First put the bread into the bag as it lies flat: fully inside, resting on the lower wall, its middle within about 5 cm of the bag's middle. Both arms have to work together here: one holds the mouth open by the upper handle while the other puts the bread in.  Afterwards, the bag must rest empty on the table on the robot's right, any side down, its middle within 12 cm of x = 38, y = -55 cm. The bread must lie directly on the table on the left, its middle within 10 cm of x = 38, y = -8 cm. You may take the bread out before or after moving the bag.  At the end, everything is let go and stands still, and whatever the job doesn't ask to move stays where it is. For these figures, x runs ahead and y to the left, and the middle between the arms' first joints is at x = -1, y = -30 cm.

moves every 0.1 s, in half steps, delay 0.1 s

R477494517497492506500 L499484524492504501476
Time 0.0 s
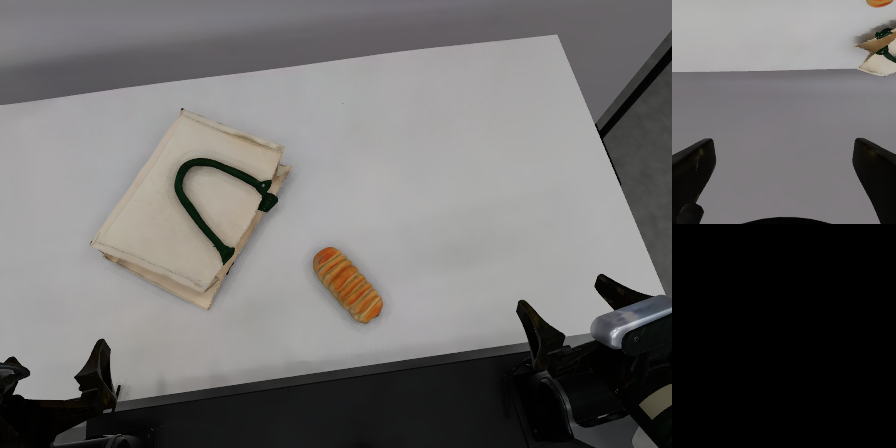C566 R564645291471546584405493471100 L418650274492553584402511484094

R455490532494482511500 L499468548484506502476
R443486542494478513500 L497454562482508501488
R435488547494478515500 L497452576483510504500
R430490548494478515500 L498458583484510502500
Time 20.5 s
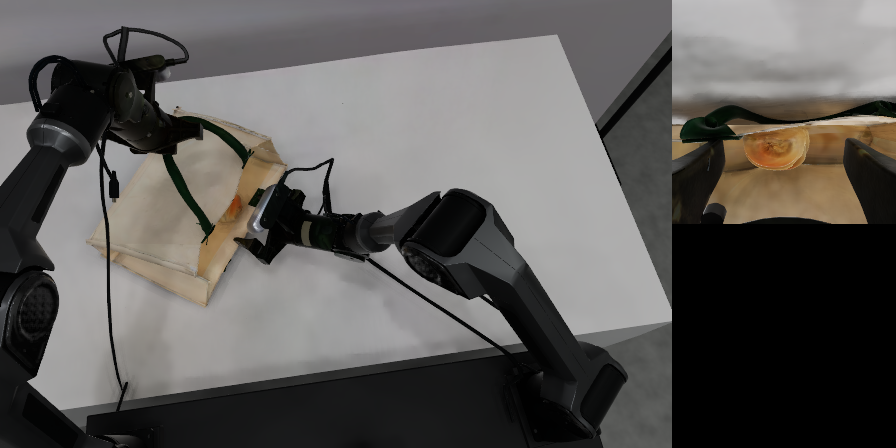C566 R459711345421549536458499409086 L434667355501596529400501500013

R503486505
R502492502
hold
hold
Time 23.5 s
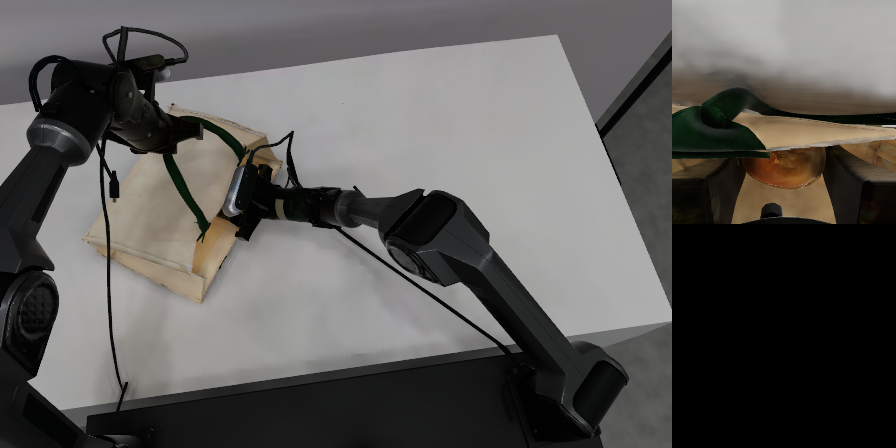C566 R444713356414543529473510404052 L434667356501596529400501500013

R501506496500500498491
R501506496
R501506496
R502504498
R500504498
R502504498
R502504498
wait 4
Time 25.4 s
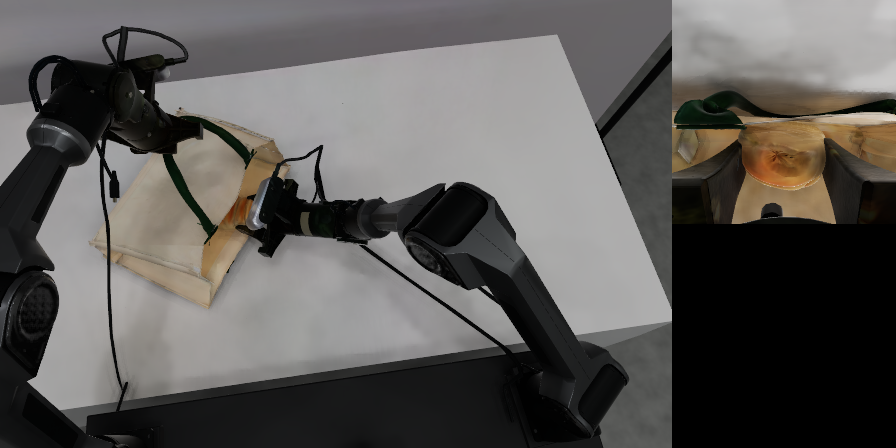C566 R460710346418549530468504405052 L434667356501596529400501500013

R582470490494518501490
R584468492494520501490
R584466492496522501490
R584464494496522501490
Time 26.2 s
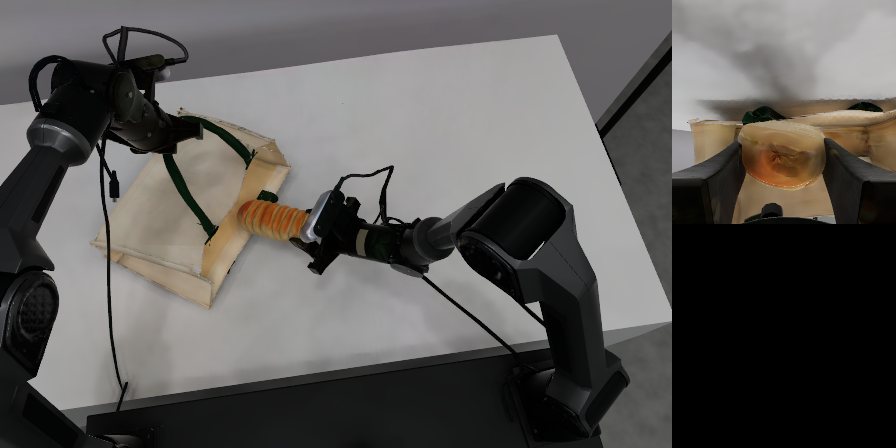C566 R487704337429556542450500414052 L434667356501596529400501500013

R586454523503530507490
R583454526503530507490
R578448532507530509490
R578444534509530509490
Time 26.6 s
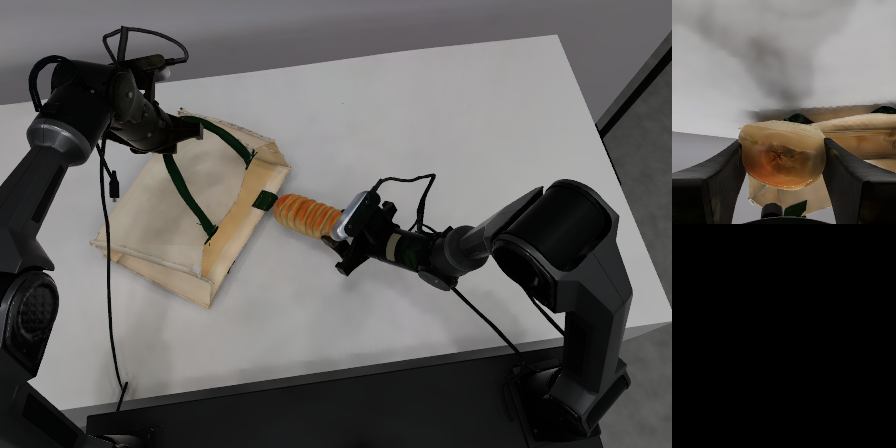C566 R503700338438559552436500423052 L434667356501596529400501500012

R578444536509530509490
R580444536509530509490
R580444536509530509490
R580448534509528509490
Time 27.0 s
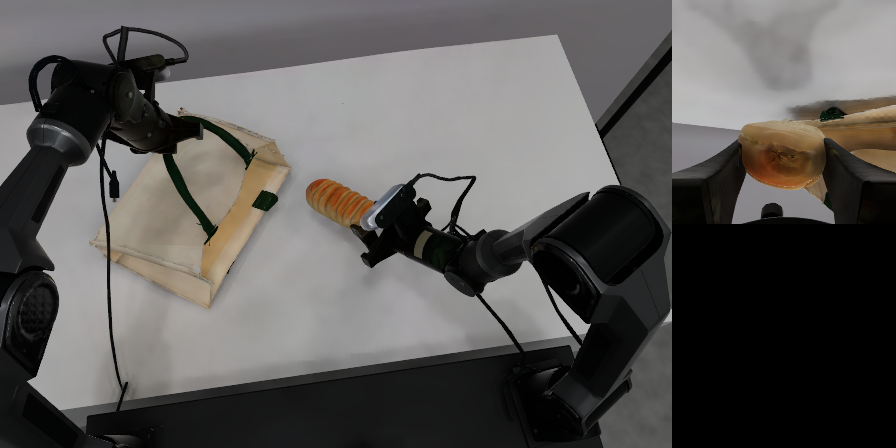C566 R516695340446558561425501433052 L434667356501596529400501500012

R582450532509530507490 L524490501504506501490
R586452533507530507490 L548480505508514499490
R584454531507530505490 L566472506512518500490
R586454531507530505490 L574470507514516498490
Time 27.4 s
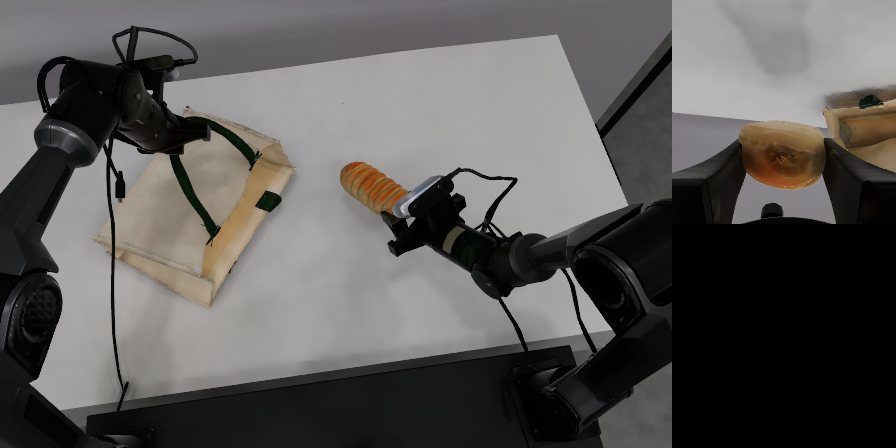C566 R528691343454557568417501444052 L439666355502595530400501506012

R587456529507530505490 L578472507517514496490
R587456527507528505490 L578474507517512496490
R587458529507528505490 L580478504517510496490
R588458531507528505490 L583486498515510496490
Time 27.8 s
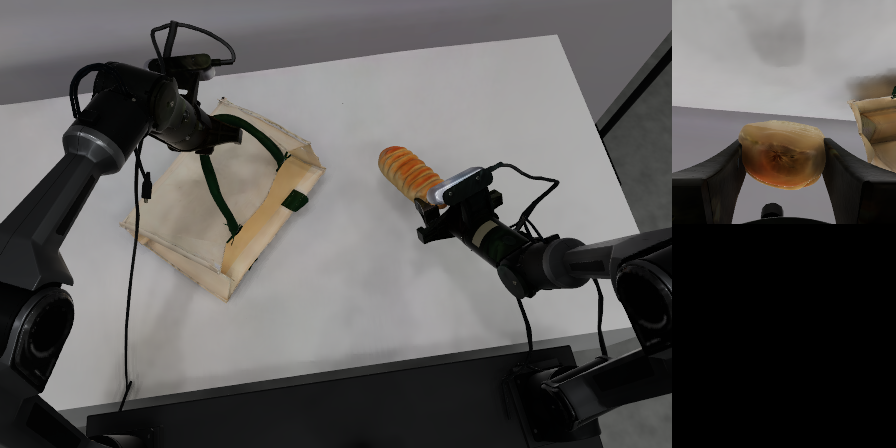C566 R542686346465556575410502457052 L452663355506593535401501515012

R582460530505526505490 L583490496513508496490
R584460533507526505490 L584492494513508496490
R584460535507524505490 L584492494513506496490
R582460536509524505490 L583494496513506496490
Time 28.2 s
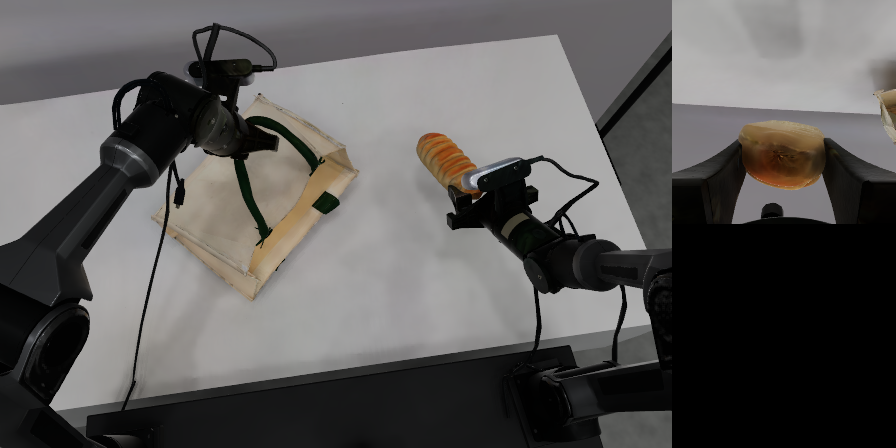C566 R556684348476557579405501470052 L466661353509591540402500521012

R581458542509522505490 L585498496511506494490
R582456546512522504490 L587500497511506494490
R584454547512522504490 L587500499511506494490
R584454547512522504490 L589494501513508494490
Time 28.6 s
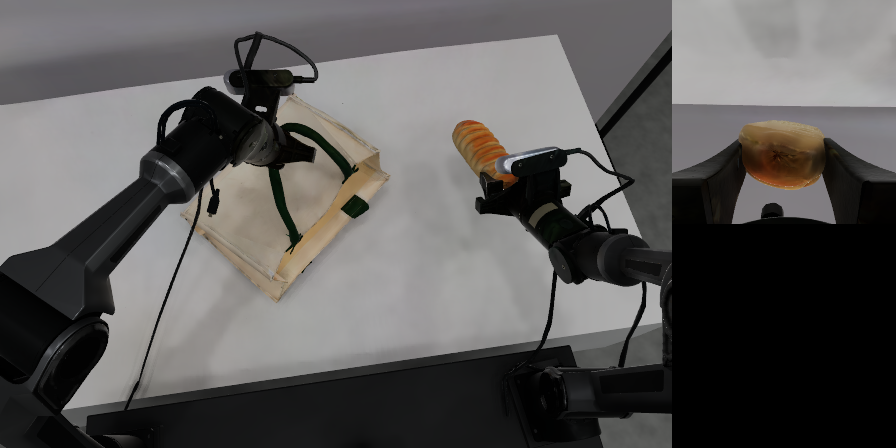C566 R571681354487556582401501483052 L481662350512589543404500527012

R586454545512522504490 L591492501513508494490
R584456545512522502490 L591492501513508494490
R581460542512520502490 L593492499513508494490
R579462540510518501490 L593492497513508494490
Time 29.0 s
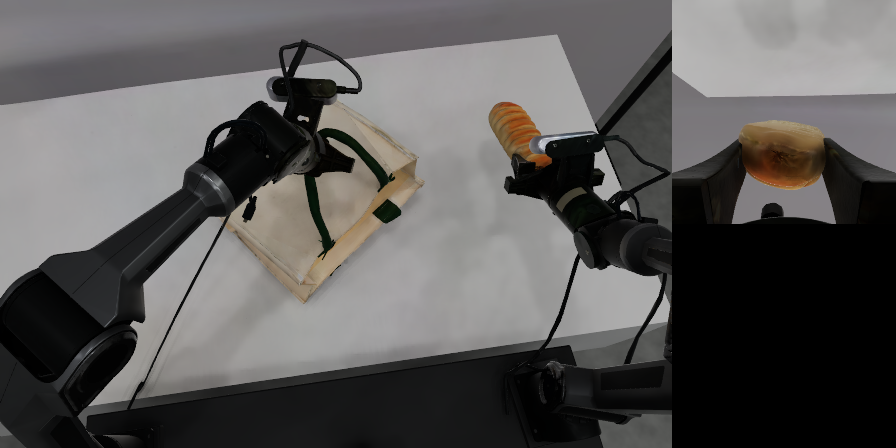C566 R582677358495554584400501493052 L493662348515587546405499532012

R576466535510518503490 L589492499511506494490
R570466532510516503490 L590498503511508492490
R566468530510514501490 L592502505511508492490
R556468528510512501490 L582506506511506494490
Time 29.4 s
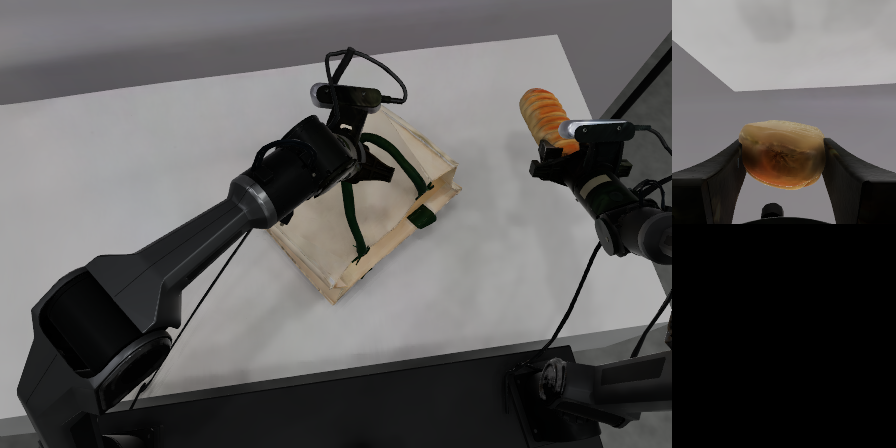C566 R592675362502553585400501502052 L507663347519585549407499537012

R539472522510508501490 L581514514511508494490
R524476516508504501490 L581524524511508492490
R514478512508502501490 L569522526509508491490
R512478512508502501490 L562532531509506491490
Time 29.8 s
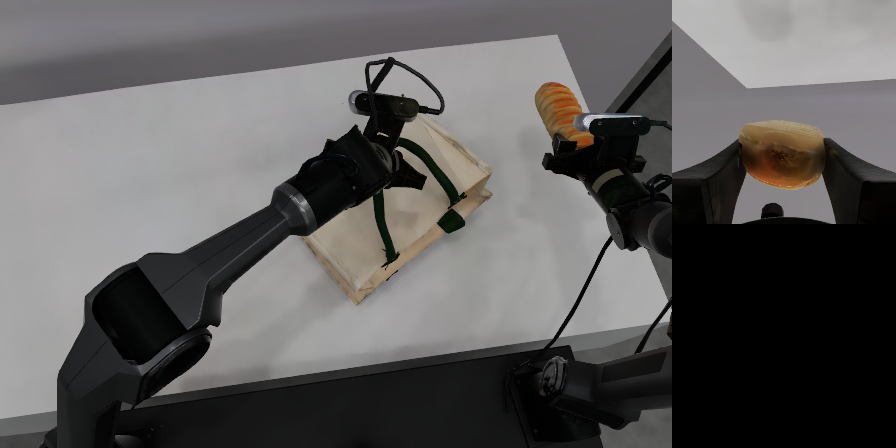C566 R596674363503552585400501504052 L518668348522583551409499542012

R512478512508502501490 L561540537509508493490
R512478512508502501490 L557538539509508493490
R508480511508502501490 L557546539509508493490
R503486507 L555550538509508491490
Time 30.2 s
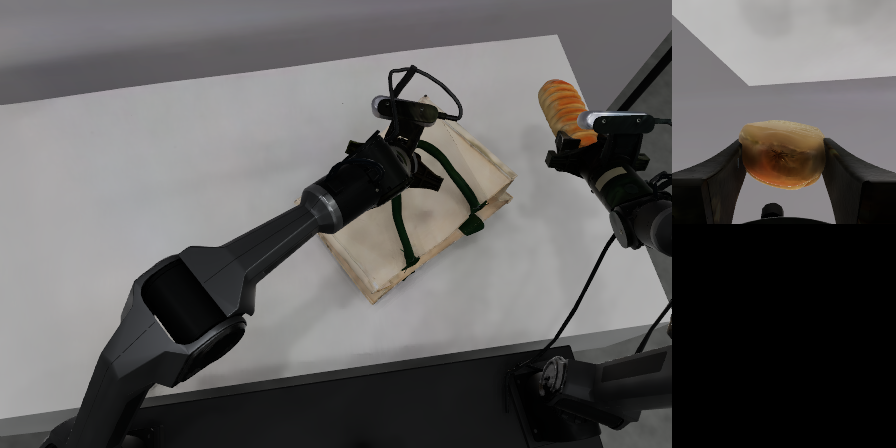C566 R597673364504551586400500505052 L526676353525582552411498545012

R501490504 L549544536507506491490
R499494504 L546550533507506493490
R500496502 L543554535509504493490
L536544530507504491490
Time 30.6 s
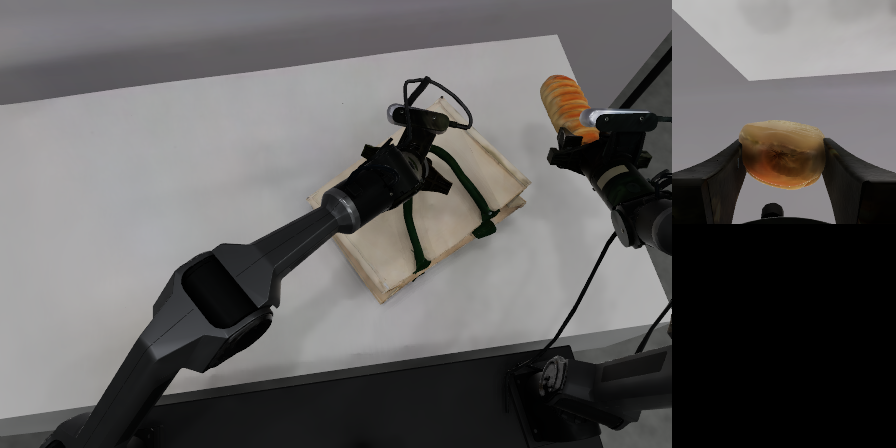C566 R597672365504550587400500504052 L533688358528580553412498548012

L531546525507502493490
L527542522507500493490
L523538522505500493490
L520526517505500493490
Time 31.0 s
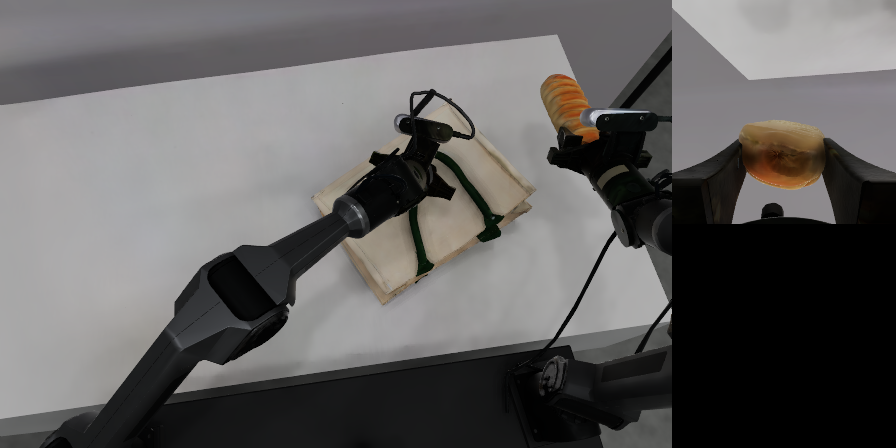C566 R597672365504549587400500505052 L535696360529579554412499548012

L516522514505502495490
L514524512505502495490
L513526510505500495490
L511526510
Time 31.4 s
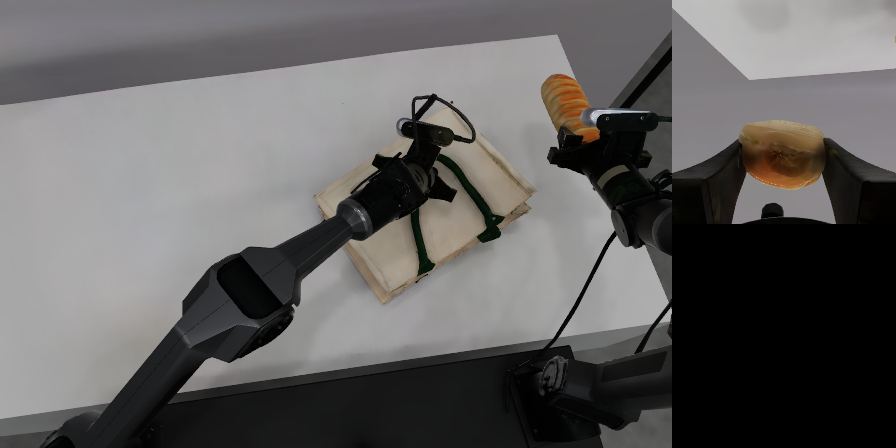C566 R597672365504549587400500505052 L537698361530578555413499549012

L509528509
L507528507
L507530507
L505530505
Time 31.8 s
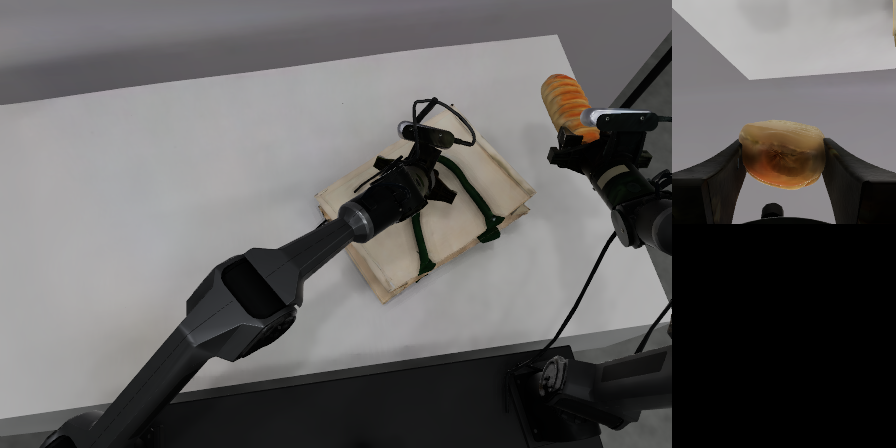C566 R597672365504549587400500505052 L537700362530577556413499549012

L503526505
L503520505
L502518502
L502518502
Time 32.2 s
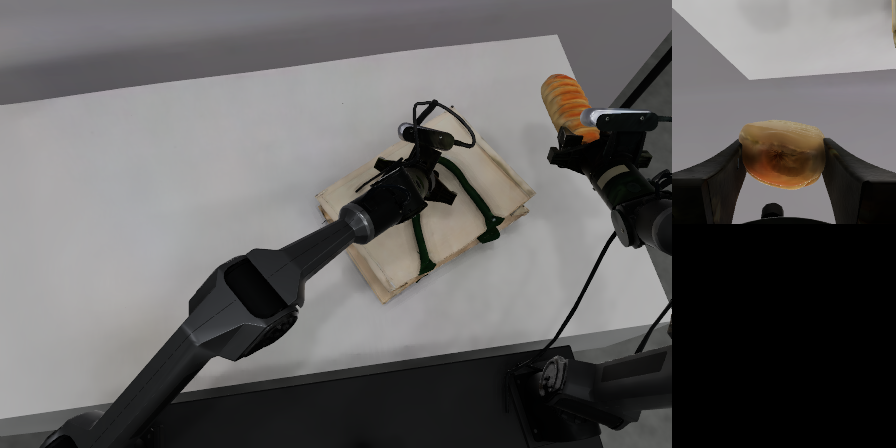C566 R597672365504549587400500505052 L538701362531577556413498549012

L502516502
L502516502
L502514502
L502512502
L500506500
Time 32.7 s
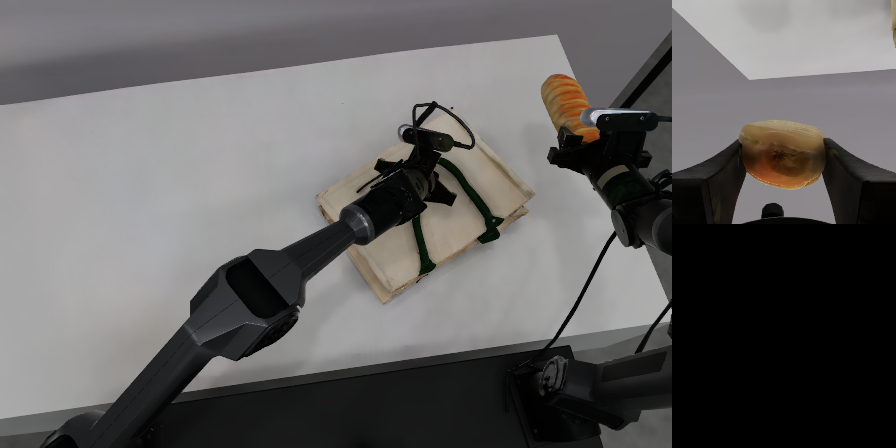C566 R597672365504549587400500505052 L538703363531577556413499549012

hold
hold
hold
hold
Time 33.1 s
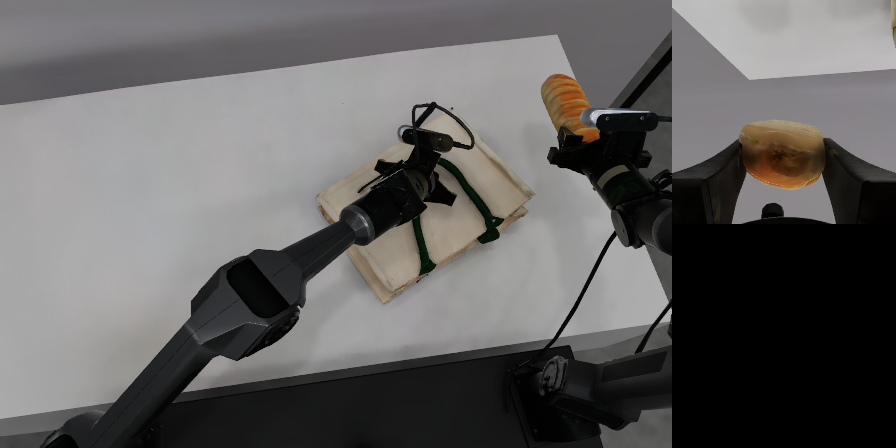C566 R597672365504549587400500505052 L538703363531576556413500549012

L498502500498500500540
L498502500498500500540
L498500500500502502538
L498494502502502502518
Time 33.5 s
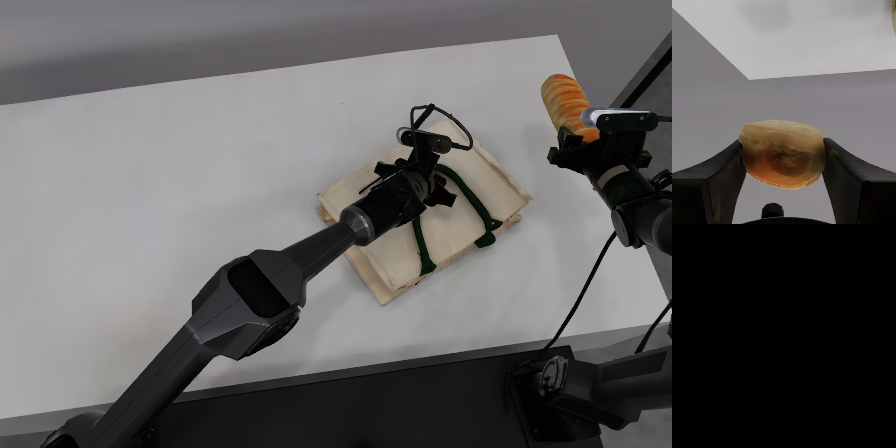C566 R597672365504549587400500505052 L538705362531577555412501548055

L500490502502502502505
L500490502
L500490502
L500492502
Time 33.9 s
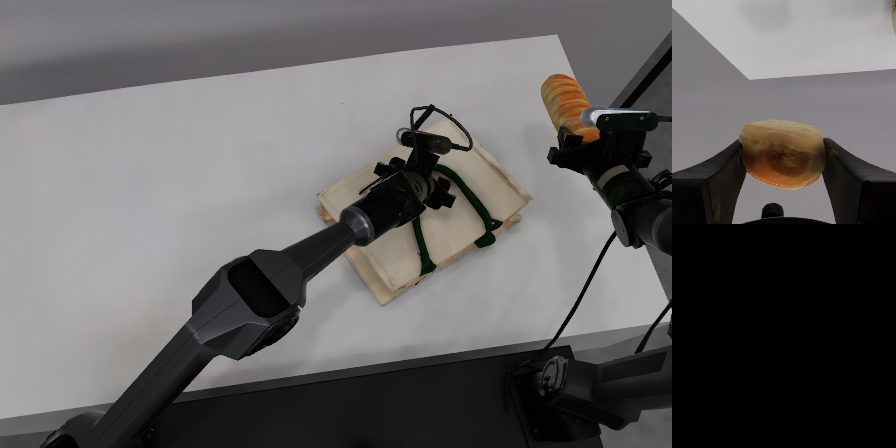C566 R597672365504549587400500505052 L538705362531577555413500548059

L494462499
L491432495
L487414492
L480410485
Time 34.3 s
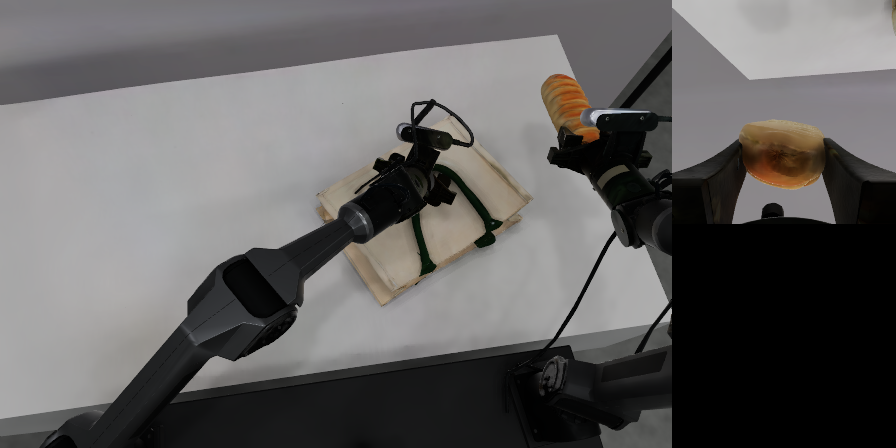C566 R597672365504549587400500505052 L537697362531577556413500548059

L473418480500498500500
L469428477
L461434474498494502500
L454434469500494502500
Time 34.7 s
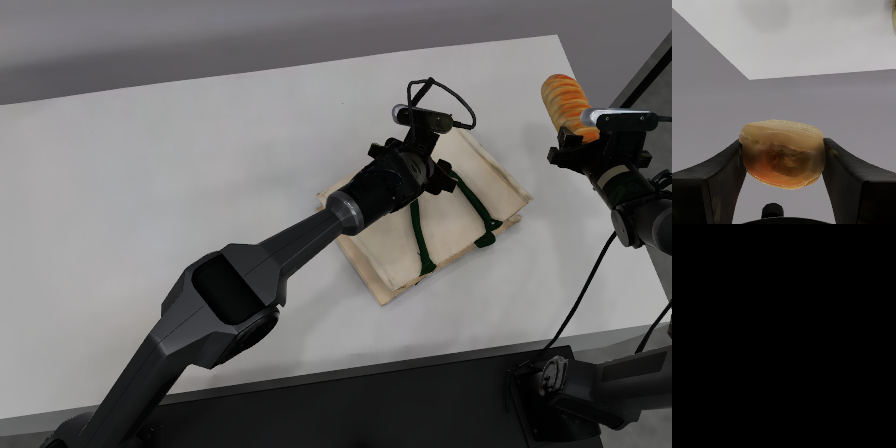C566 R597672365504549587400500505052 L533683359531577556412500548059

L452438469500492502500
R470502496500494500490 L446446470500492500500
R441504489500486500490 L442452469500492500500
R419506486500480500490 L438460471500492500500
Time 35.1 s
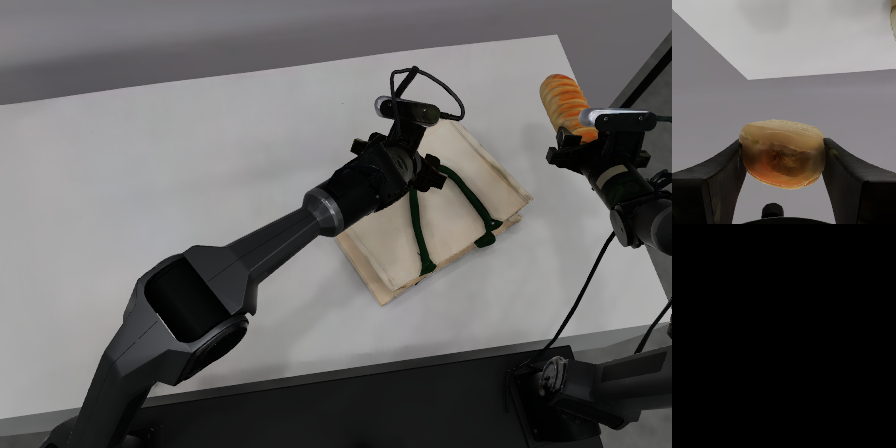C566 R594672364502550587400500502052 L524673353528577557410500544059

R412504483500478500490 L431464474500492500500
R410502483502478500490 L427470475500492498500
R412502483502480500490 L425474477502492498500
R412502483502480500490 L423476477502492498500
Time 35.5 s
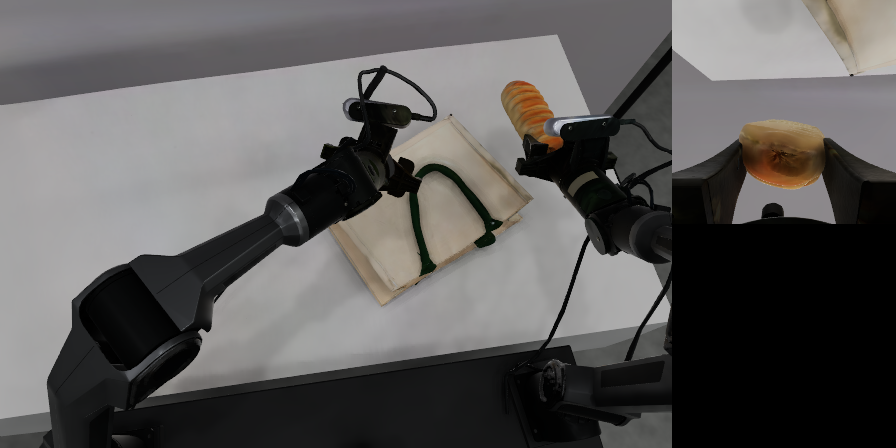C566 R577673362489549586401500488052 L510667348524578558408500539059

R414504483502480500490 L423478477502492498500
R414504483502480500490 L423478475500492498500
R414504481502478500490 L423480475500492498500
R414504481502478500490 L423480475502492498500
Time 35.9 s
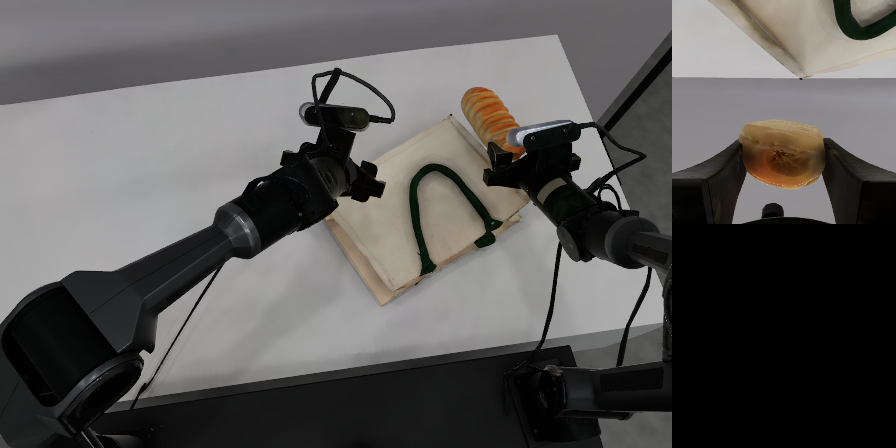C566 R564674360480549585403500478052 L498664344522578558406500535059

R414504481500480500490 L423480475502492498500
R414506481500480500490 L423480475500492500500
R414508481500480500490 L423480475500492500500
R416510482500480498490 L423482473500492500500
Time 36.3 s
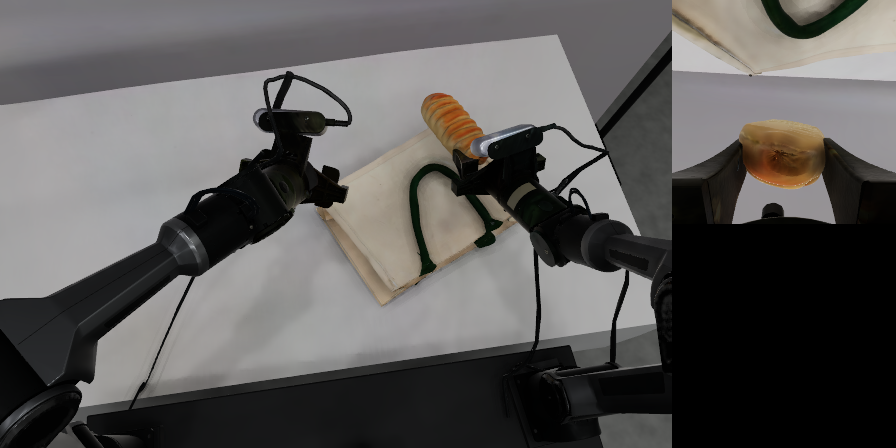C566 R548674357469548582407500464052 L483659340519578560404500529059

R414512483500480498490 L419486470500492500500
R413510485500480500490 L419488470498492500500
R413506487500480500490 L419488470498492500500
R413504487502478500490 L421488470498490502500
